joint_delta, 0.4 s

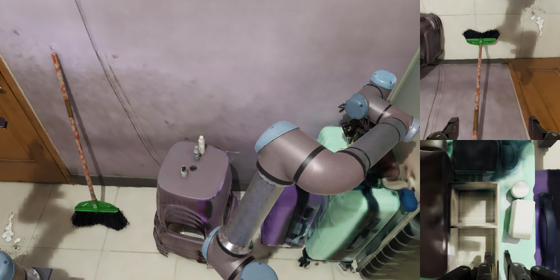R joints 44 -62 73 -100 -90 -44, 571 -797 716, 0 0 -100, 1 100 0, 18. L joints 71 -127 111 -103 -81 -14, 375 454 953, 52 -2 -85, 2 100 0, 88. Camera -296 -270 1717, 64 3 -77, 5 -100 0

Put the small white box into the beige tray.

R494450544502503526515
